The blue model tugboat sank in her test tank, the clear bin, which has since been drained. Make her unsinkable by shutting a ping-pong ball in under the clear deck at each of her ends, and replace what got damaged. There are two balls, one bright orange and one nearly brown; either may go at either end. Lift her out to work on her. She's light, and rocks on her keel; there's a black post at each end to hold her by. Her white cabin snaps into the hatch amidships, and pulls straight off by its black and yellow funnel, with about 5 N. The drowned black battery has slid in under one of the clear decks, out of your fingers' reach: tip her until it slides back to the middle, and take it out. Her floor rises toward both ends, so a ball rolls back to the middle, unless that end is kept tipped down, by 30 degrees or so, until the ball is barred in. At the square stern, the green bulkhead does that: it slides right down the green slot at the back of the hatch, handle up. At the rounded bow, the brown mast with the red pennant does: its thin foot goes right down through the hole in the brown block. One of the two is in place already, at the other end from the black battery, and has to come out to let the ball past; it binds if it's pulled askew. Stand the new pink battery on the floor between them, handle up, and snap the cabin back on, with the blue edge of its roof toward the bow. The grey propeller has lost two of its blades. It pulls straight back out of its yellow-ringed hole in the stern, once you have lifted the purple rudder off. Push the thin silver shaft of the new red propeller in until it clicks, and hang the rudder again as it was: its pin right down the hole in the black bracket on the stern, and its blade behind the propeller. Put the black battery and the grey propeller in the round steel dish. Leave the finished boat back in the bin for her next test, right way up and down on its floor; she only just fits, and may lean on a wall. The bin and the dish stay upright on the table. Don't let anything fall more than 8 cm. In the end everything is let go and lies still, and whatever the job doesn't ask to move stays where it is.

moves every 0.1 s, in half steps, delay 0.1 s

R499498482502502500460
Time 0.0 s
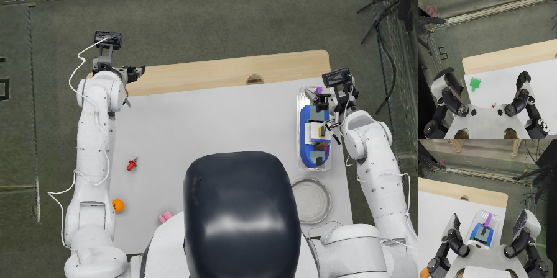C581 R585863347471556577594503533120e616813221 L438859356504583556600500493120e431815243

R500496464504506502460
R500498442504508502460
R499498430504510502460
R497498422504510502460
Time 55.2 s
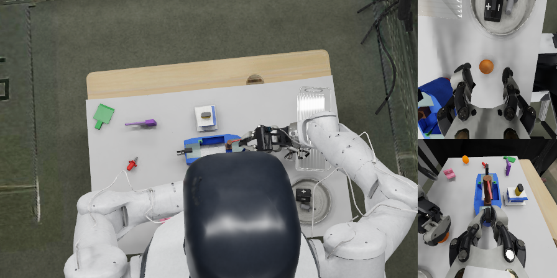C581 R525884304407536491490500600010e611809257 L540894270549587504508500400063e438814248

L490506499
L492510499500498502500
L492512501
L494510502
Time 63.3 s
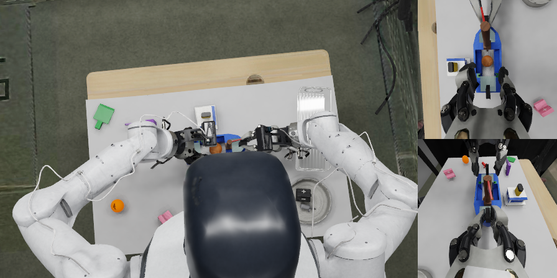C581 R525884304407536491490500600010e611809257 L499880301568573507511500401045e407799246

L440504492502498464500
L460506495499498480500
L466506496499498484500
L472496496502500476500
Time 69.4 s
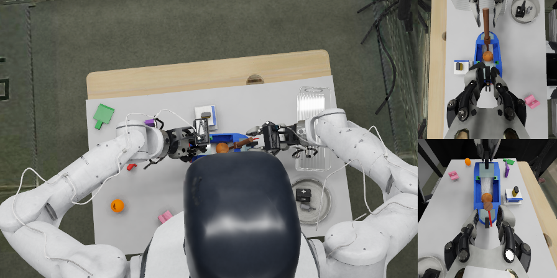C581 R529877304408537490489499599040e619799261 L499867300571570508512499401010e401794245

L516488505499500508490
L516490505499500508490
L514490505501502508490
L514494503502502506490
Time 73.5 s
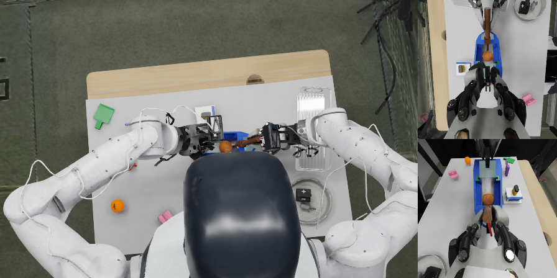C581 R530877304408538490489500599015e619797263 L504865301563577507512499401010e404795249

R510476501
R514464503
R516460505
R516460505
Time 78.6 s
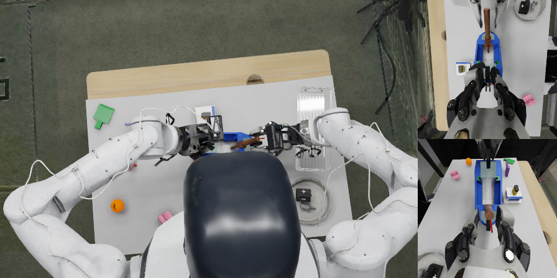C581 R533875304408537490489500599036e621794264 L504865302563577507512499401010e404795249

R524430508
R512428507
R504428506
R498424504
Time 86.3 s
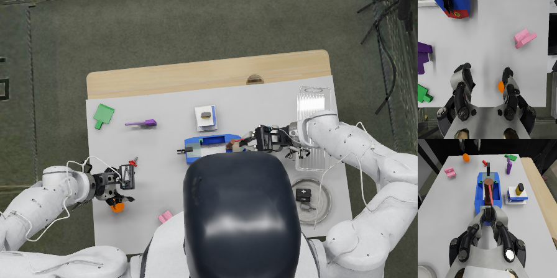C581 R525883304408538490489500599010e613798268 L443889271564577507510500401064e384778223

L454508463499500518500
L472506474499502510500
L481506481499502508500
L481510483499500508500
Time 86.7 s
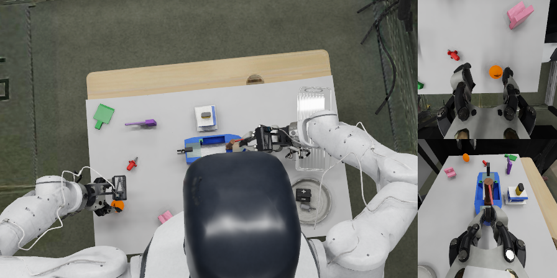C581 R525883304408538490489500599010e613799268 L435891265555583505510499400064e383773220

L481510481499500508500
L485508485
L491504489500500504500
L493504491
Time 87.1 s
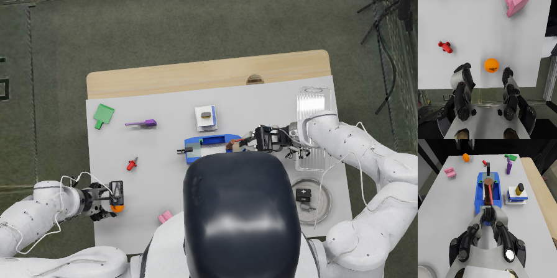C581 R525883304408538490489500599010e613799268 L430893261550586504510499400064e382772219

L496502494500500502500
L498506496
L500508498502500502500
L502510496502500502500
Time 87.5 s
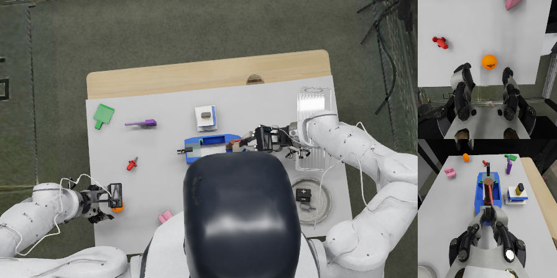C581 R525883304408538490489500599010e613799268 L429894260548588504510499400064e382772218

L504508496
L506504500
L504500502
L506500502
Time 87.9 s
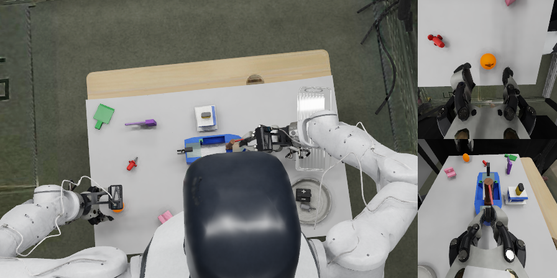C581 R525883304408538490489500599010e613799268 L428896259547588504510500400064e382772218

L506500502
L506498502
L506498502
L506498504
L506498504
L504498502
L504498502
L506498504
L506498504
L506498502
L504498502
L506498504
L506498504
L506498502
L504498502
L504498504
L504500504
L506498502
L506498502
L506498502
L506498504
L506498504
L512510503
L516518501
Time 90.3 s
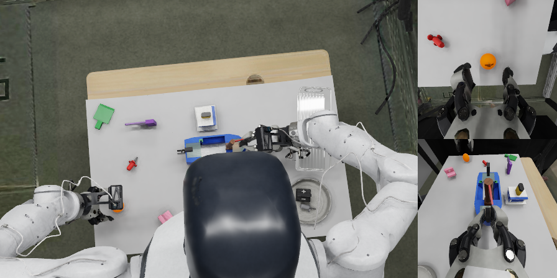C581 R525883304408538490489500599010e613799268 L428896259547588504510500400064e382773218

L518520499
L512512501
L510510503
L510512503
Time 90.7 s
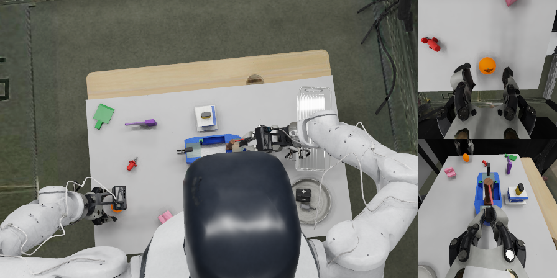C581 R525883304408538490489500599010e613799268 L430899258547588504510500400064e383775219

L512512501
L512512501
L512512503
L510510503
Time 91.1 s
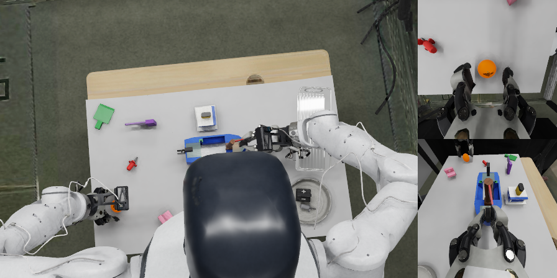C581 R525883304408538490489500599010e613799268 L432902258547588504510500400064e384777220

L508504503
L506500502
L506500502
L506500502
L506498502
L506498502
L506498502
L504498504
L504500504
L504500502
L504498502
L504498502
L504498502
L504498502
L504500502
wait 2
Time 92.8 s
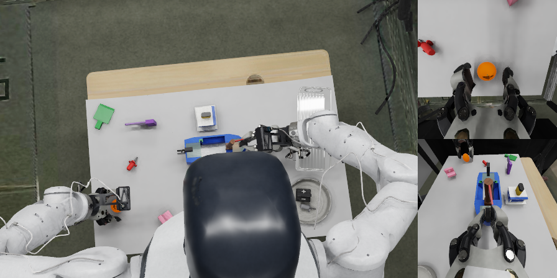C581 R525883304408538490489500599010e613799268 L433903258547588504510500400064e385778220

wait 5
L500498502500500502460
L500498500500500502460
L500498500500500500460
L498500502500500500462
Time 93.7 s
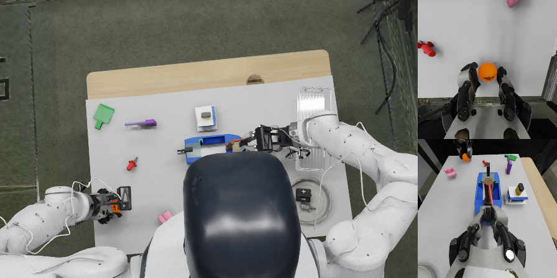C581 R525883304408538490489500599010e613799268 L433903258547588504509500400039e385779220

L498500502500500500462
L498500500500500500462
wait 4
L500486502
L502472502
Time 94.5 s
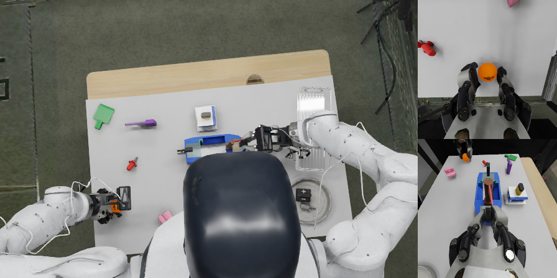C581 R525883304408538490489500599010e613799268 L433902258547588505510500400039e384778220

L523458512
L545450517
L563458524
L566472527
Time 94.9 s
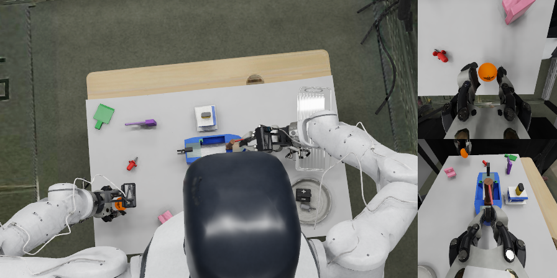C581 R525883304408538490489500599010e613799268 L439895261547588504510500401039e383775220

L570478527
L547484517
L545486517
L555486520
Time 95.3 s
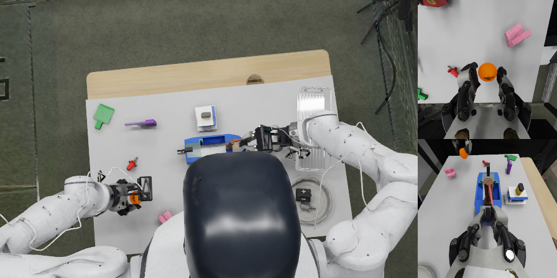C581 R525883304408538490489500599010e613799268 L450891265547588505510500400039e384778222

L574478527500500500490
L547486517
L547486519
L555486522
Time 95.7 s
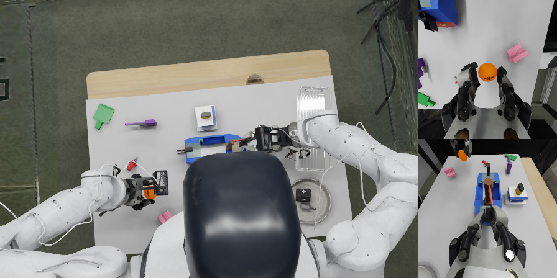C581 R525883304408538490489500599010e613799268 L460889268546589504510499401039e387782225

L574478529
L547484519
L545484519
L555486522
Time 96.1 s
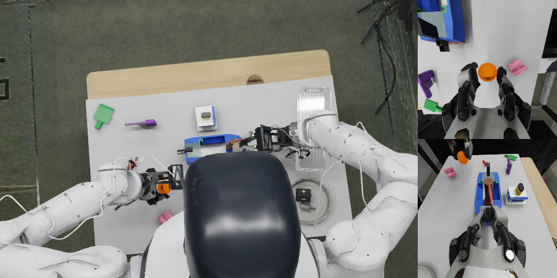C581 R525883304408538490489500599010e613799268 L471886272546589504510499401039e390787229

L572478527
L545486519
L545486521e525528514
L555486524498500502490e535536520
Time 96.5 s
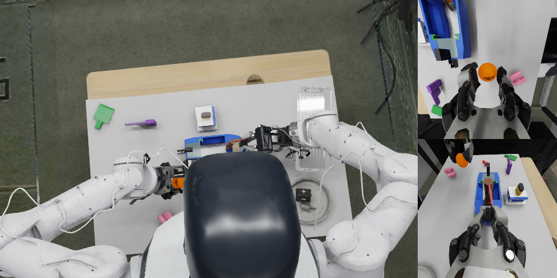C581 R525883304408538490489500599010e613799268 L481883276546589505510500401039e394792233

L572482525
L543490517
L536494530
L541500543
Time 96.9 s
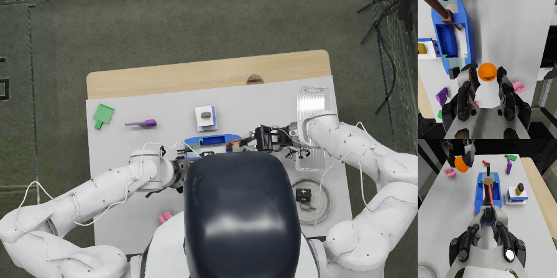C581 R525883304408538490489500599010e613799268 L492881280546589503510499401039e401798238

L553496550
L544504555
L540508561
L534510560
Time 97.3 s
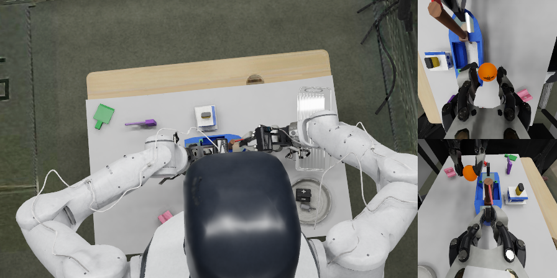C581 R525883304408538490489500599010e613799268 L501881290546589503510499401039e410802245

L520506537
L512514525
L514522523
L515524521
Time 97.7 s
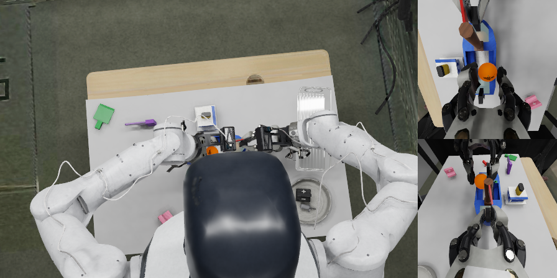C581 R525883304408538490489500599010e613799268 L505884298546589504510499401039e416804250

L511520517
L507516513
L506508506
L502508502
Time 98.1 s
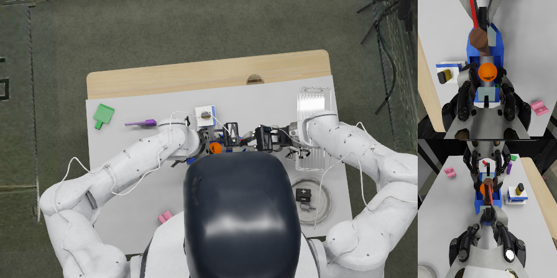C581 R525883304408538490489500599010e613799268 L507888301546589504510499401039e420805252

L502512500
L500514500
L502514498
L502514498
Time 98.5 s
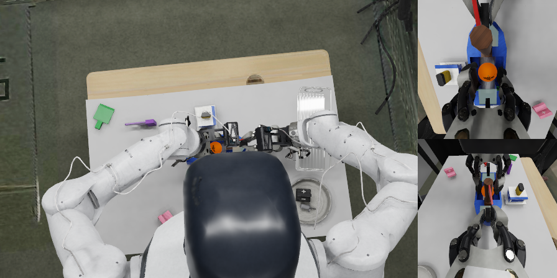C581 R525883304408538490489500599010e613799268 L508890302546589504510499401039e422806253

L502512496
L500506496
L500502496
L500502496
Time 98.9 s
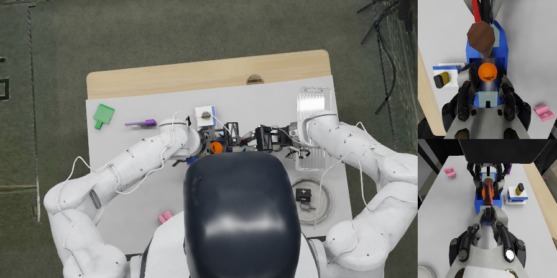C581 R525883304408538490489500599010e613799268 L508891302546589504510499401039e422806253

L500502496
L500502496
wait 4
L498500500500500500514
L498500500500500500508
L500500500500500500506
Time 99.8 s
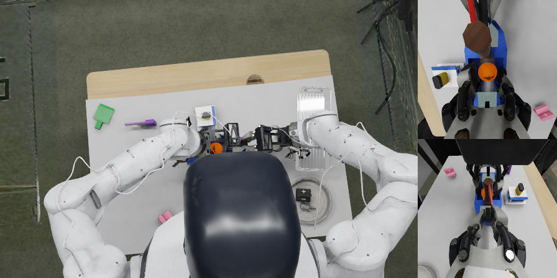C581 R525883304408538490489500599010e613799268 L508892302546589504510499401041e423806253

hold
hold
hold
L498488500
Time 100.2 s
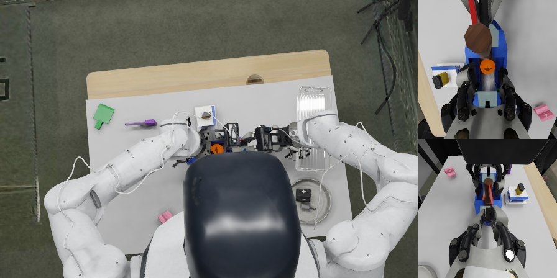C581 R525883304408538490489500599010e613799268 L508892302546589504510499401043e422806252

L498476500
L486450505500494500500
L473430510500490498500
L455438519502484498500
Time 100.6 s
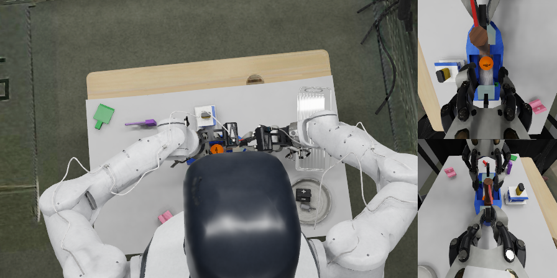C581 R525883304408538490489500599010e613799268 L506885301546589503512497401045e419805251

L440458522504480498500
L433468518502478500500
L431476515502478500500
L431482517502476498500
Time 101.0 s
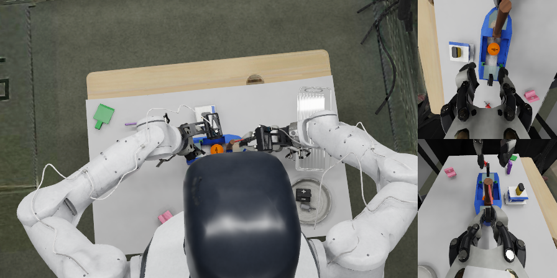C581 R525883304408538490489500599010e613799268 L495878304545589510524498403045e410801248

L429488515502476498500
L455492511502486498500
L457502511500486498500
L445508514500480498500
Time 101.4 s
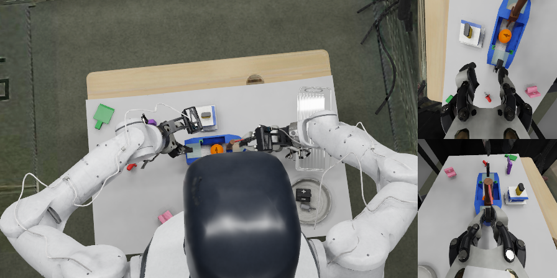C581 R525883304408538490489500599010e613799268 L482876307544588517539499408045e402797241

L425514517502474500500
L451510511502484500500e488498473
L453512509500484500500e492500475
L443516514500480498500
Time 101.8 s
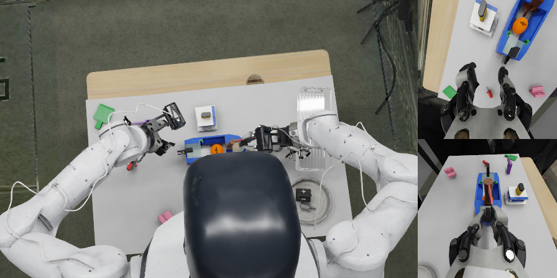C581 R525883304408538490489500599010e613799268 L471878309541588524550500414045e398795236

L427520517502476500500
L449514513502482500500
L451514511500484500500
L439516514500480498500
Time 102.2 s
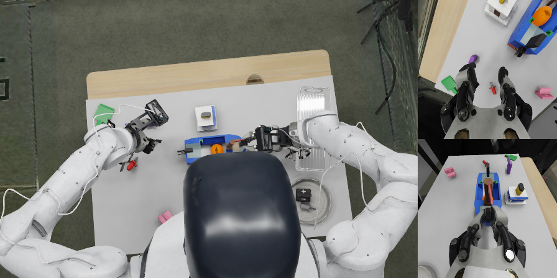C581 R525883304408538490489500599010e613799268 L459882311538588529561500421045e396794232

L423520517502476500500
L447512512502484500500
L451512511500484500500
L441514516502478498500
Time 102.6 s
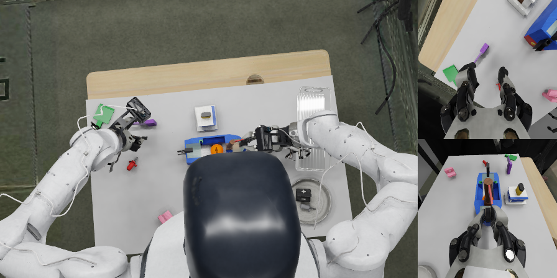C581 R525883304408538490489500599010e613799268 L448885314534587534571500430045e394793230

L425520517502476500500
L447514510500484500500
L449512513502484500500
L439516518502478500500
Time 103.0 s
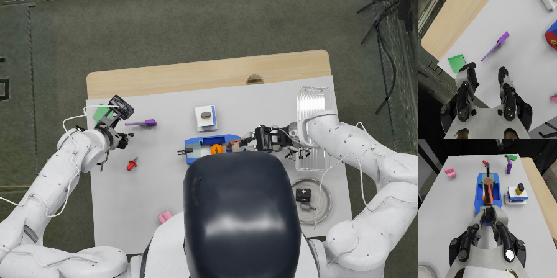C581 R525883304408538490489500599010e613799268 L436888316530587539580499440045e393793228

L425520515502476500500
L449512513502484500500
L457514509500486500500
L459514513502486500500
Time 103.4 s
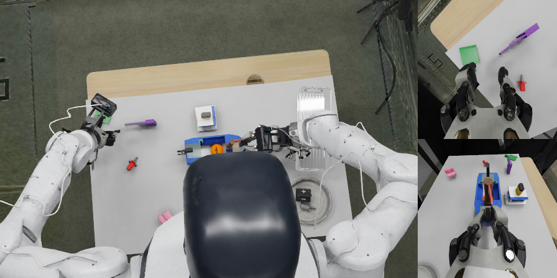C581 R525883304408538490489500599010e613799268 L425892318525587543587500451045e393793227

L459514511502486500500
L469512510502488498500
L475508508502492500500
L480506507500494500500
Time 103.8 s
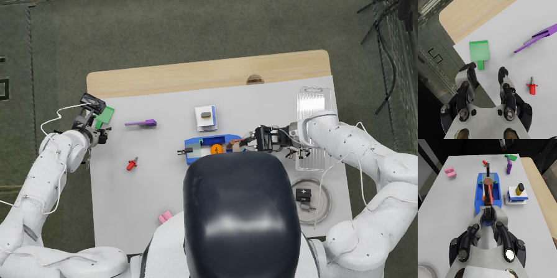C581 R525883304408538490489500599010e613799268 L418895319521587545591500458045e394794228

L489502507
L493502508e508510497
L493504510502496498500e508512497
L492510503
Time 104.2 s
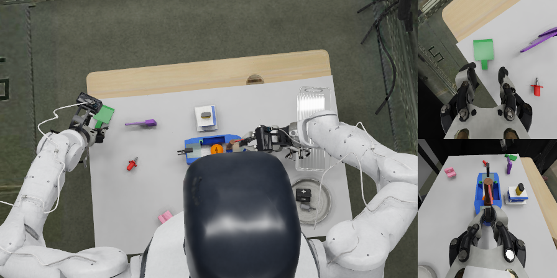C581 R525883304408538490489500599010e613799268 L415896320520587546592500460045e395795228

L492510503
L492508505502496500500
L496504506
L500498506
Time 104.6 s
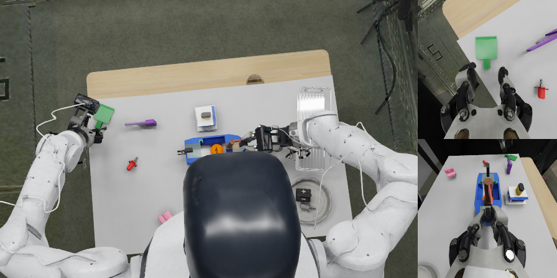C581 R525883304408538490489500599010e613799268 L414899320519587546593499462045e396796228

L500498504
L500498504
L500498504
L500498504
L500498504
L498498504
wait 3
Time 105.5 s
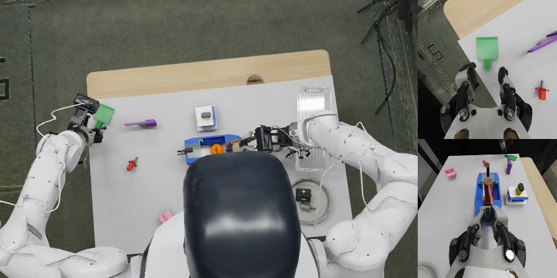C581 R525883304408538490489500599010e613799268 L413899320519586547593500463045e397797228

hold
L502508502
L500516500
L502520498
L500518498
L502516498
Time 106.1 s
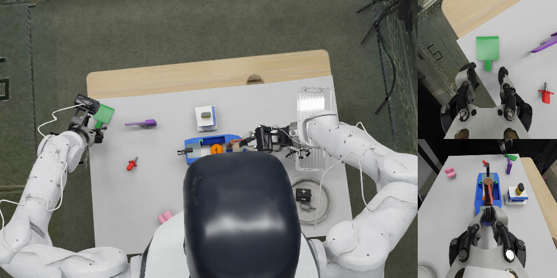C581 R525883304408538490489500599010e613799268 L413901321519586547593500463045e398798229

L500514498
L500514498
L500512498
L502508498
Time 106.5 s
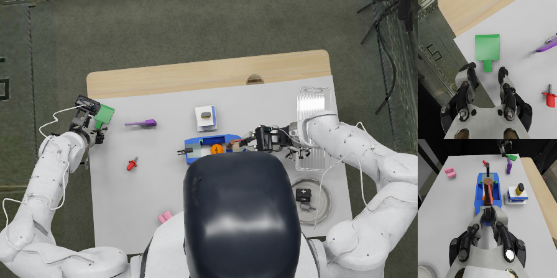C581 R525883304408538490489500599010e613799268 L413904321519586547593500463045e399799230

hold
hold
hold
hold
L500500500500500500460
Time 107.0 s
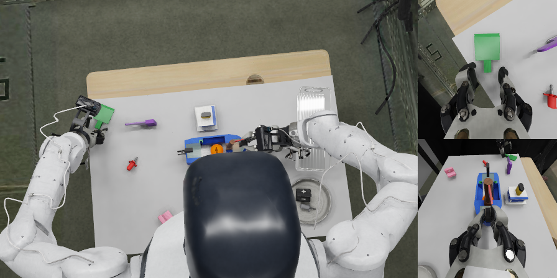C581 R525883304408538490489500599010e613799268 L413905320519586547593500463045e400800230

L500500500500500500460
L500500500500500500468
L500500500500500500486
L500500500500500500486
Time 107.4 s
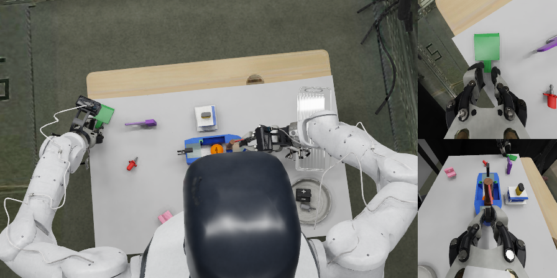C581 R525883304408538490489500599010e613799268 L413905320519586547593500463014e399799230

L500500500500500500486
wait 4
L500484500
L500468500
R498496500 L502450496494496496490
R496492500500500498491 L509438493491492491490
R494482500500500494491 L517442493485488487490
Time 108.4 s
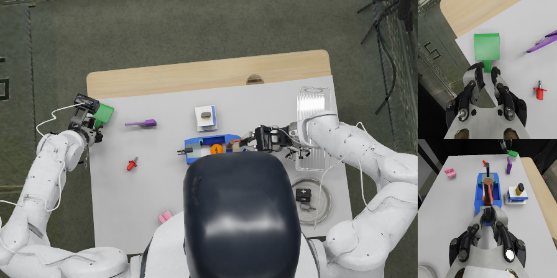C581 R525883304408538490489500599010e614798268 L415898320520587545594496465014e397797228

R490474499501500490491 L523458488479484483490
R486468497503498488491 L527464490477482480490
R482466497503498488491 L527464492475480478490
R480466497501498486491 L527464492475480478490
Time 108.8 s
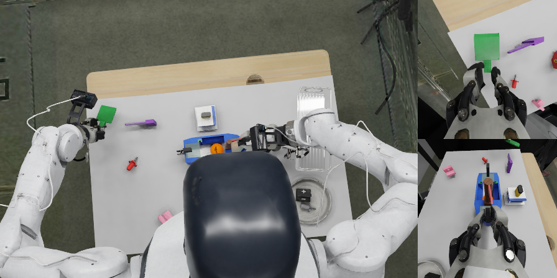C581 R524879304412546490489500599010e618794268 L420889317528590533595479478014e394794228

R480468497501500486491 L527464490477480478490
R478466497503500486491 L529464490477480478490
R478468497503498486491 L529466490475482478490
R476468498503498486491 L529466492475482478490
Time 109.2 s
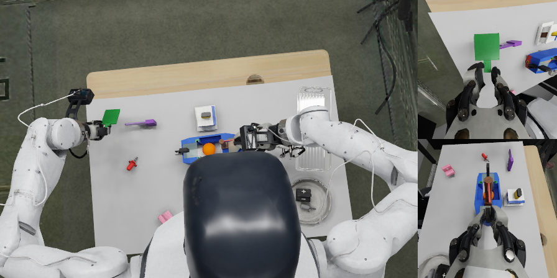C581 R520874303418557491490501599010e620790268 L426883314539590521592461498014e394794229

R476472498503500484491 L527466490475480478490
R474474496501498484491 L527466490475480478490
R470474496501498484491 L527468490475480478490
R468474498503498484491 L527466490475480478490
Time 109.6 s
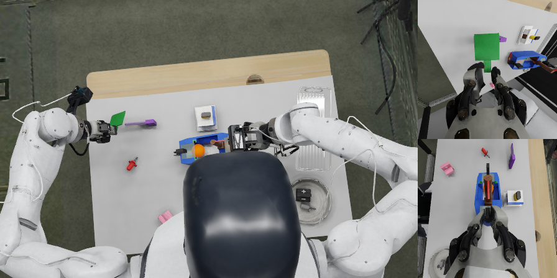C581 R517870303426567491490501599010e620788270 L432876311551585511583448519014e395794231

R468472496503498484491 L529466488473480478490
R472466496503494486491 L529466488475480478490
R472458498503488490491 L529468488475482478490
R478450501503484492491 L527468486473482478490
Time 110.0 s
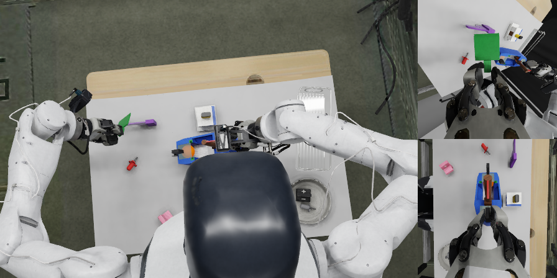C581 R512865303435576491488501599010e617786275 L438869309563578504570441541014e396795232

R482444503502480494491 L529468486473480478490
R486456503502484496491 L529466488475480478490
R488470505504490498491e491496509 L529470484475480478490e492492495
R494486500e496502502 L529468484474480476490e490490495
